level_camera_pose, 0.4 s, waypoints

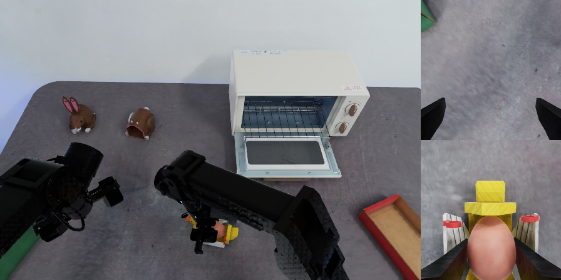R 13 706 272, 28 96 -6, -20 0 -98, 42. L -269 616 271, -15 96 23, 82 0 57, 87. Camera 739, 1 79 62, 100 -1 0
R503676318528596494480500402042 L433654318485596523582500557087

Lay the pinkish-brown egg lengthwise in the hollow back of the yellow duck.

R503677318530595494480500402057 L433654318485596522582500557088
